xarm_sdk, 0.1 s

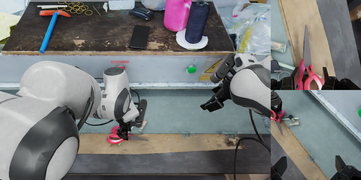R 430 -260 292, 28 36 -89, 78 -62 0, 88. L 395 45 68, -21 -10 -97, -95 23 19, 47. Camera -2 7 933, 59 0 -80, 0 -100 0
right.set_servo_cartesian([430.0, -259.7, 291.8, -179.8, -27.1, 51.6])
right.set_gripper_position(850)
left.set_servo_cartesian([394.7, 44.8, 67.7, 169.2, -8.5, -102.1])
left.set_gripper_position(450)

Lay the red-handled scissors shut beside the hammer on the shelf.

right.set_servo_cartesian([429.9, -259.7, 291.8, -179.8, -27.1, 51.6])
left.set_servo_cartesian([407.7, 40.5, 67.9, 169.8, -9.3, -101.8])
left.set_gripper_position(445)
